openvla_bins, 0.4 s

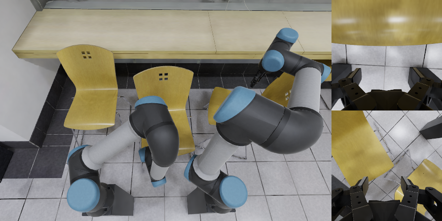R 489 -155 961, -3 52 85, -70 60 -39, 56. L -5 338 1219, -2 53 85, 100 -5 6, 85. Camera 988, 2 -52 -86

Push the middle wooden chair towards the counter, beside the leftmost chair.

128 128 128 128 128 128 168 125 143 170 126 128 128 255
